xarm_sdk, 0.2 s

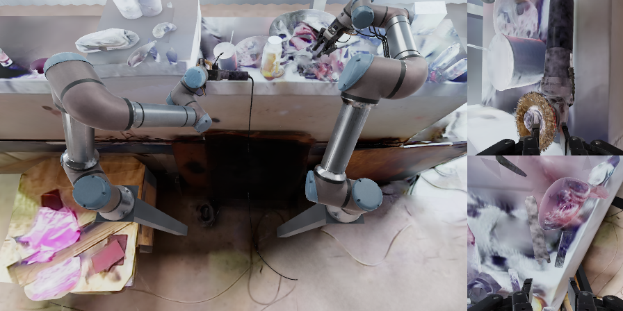R 748 -434 141, -11 41 -91, -96 -27 0, 44. L 632 135 119, 70 0 -71, -71 -1 -70, 26. Camera -203 -17 1087, 37 0 -93, 1 -100 0
right.set_servo_cartesian([748.4, -434.2, 141.0, 180.0, 25.0, -74.3])
right.set_gripper_position(423)
left.set_servo_cartesian([632.0, 134.9, 118.6, -135.5, -0.2, -89.8])
left.set_gripper_position(255)

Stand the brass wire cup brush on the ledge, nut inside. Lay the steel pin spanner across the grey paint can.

right.set_servo_cartesian([775.8, -430.8, 68.1, 179.9, 25.1, -62.8])
left.set_servo_cartesian([631.6, 135.5, 118.1, -135.0, -0.1, -89.8])
